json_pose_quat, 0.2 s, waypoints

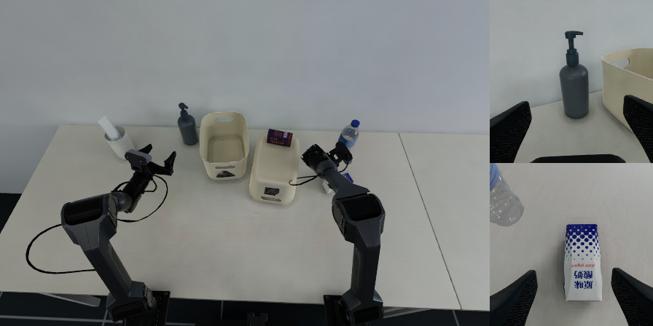R 450 -318 87, 22 -53 -82, -93 -36 -2, 76. L 492 315 160, 94 -31 -12, -31 -95 -1, 92. Camera -81 -6 952, 56 2 -83, 2 -100 -1
{"right": {"position": [0.450, -0.318, 0.087], "rotation": [0.161, 0.784, -0.544, 0.252], "gripper": 0.076}, "left": {"position": [0.492, 0.315, 0.160], "rotation": [0.101, 0.738, -0.122, 0.656], "gripper": 0.092}}

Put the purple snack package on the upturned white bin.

{"right": {"position": [0.445, -0.323, 0.081], "rotation": [0.170, 0.784, -0.543, 0.246]}, "left": {"position": [0.493, 0.315, 0.160], "rotation": [0.099, 0.734, -0.121, 0.661]}}
